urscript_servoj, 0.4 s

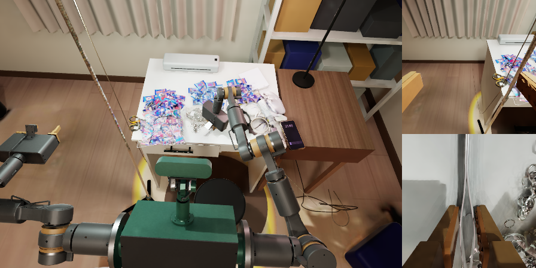R joints -109 -114 -106 39 28 80 -130, 598 -90 18, 4 5 -100, 65 76 6, 12. L joints -157 -1 49 -139 92 -90 131, 327 500 365, 93 1 -36, 1 -100 1, 72. Camera -107 -50 1091, 52 2 -85, 6 -100 2
servoj([-1.9110, -1.9979, -1.8415, 0.6777, 0.4960, 1.4010, -2.2679]) # right
rq_move(214) # right
servoj([-2.7399, -0.0124, 0.8516, -2.4332, 1.5974, -1.5702, 2.2821]) # left
rq_move(0) # left

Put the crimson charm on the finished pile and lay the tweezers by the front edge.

servoj([-1.8863, -1.9937, -1.8425, 0.6538, 0.4975, 1.4445, -2.2593]) # right
rq_move(251) # right
